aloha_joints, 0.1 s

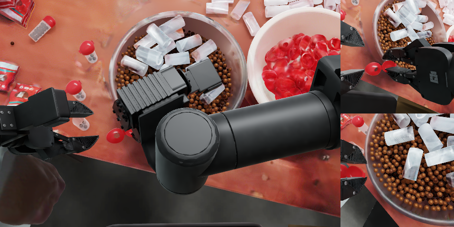R joints -65 -15 90 -120 -162 -74 -69, 320 95 139, 8 24 -97, -86 -48 -19, 25. L joints 9 71 -3 -150 27 58 -39, 311 178 182, 23 -49 -84, -96 -26 -10, 43. Camera 149 -2 864, 27 4 -96, 2 -100 -3
[0.163, 1.244, -0.059, -2.612, 0.463, 1.012, -0.683, 0.40, -1.131, -0.257, 1.575, -2.102, -2.833, -1.287, -1.211, 0.23]

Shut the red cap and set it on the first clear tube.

[0.135, 1.252, -0.056, -2.660, 0.481, 1.064, -0.688, 0.41, -1.036, -0.233, 1.469, -2.020, -2.825, -1.251, -1.221, 0.17]
